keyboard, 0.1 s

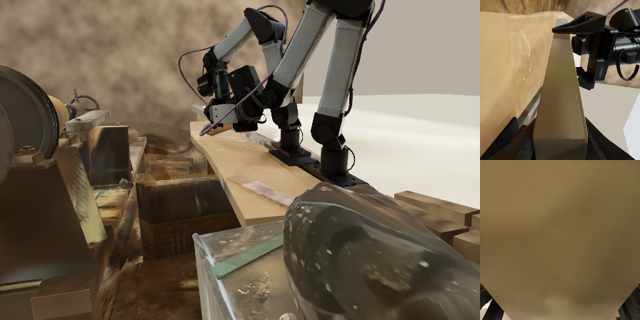R -49 156 1092, 13 91 -39, 93 2 36, 88. L -1 115 946, -17 26 95, -8 -97 25, 30. Camera 263, 0 25 97, 100 1 0

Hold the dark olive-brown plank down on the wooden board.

L> x16
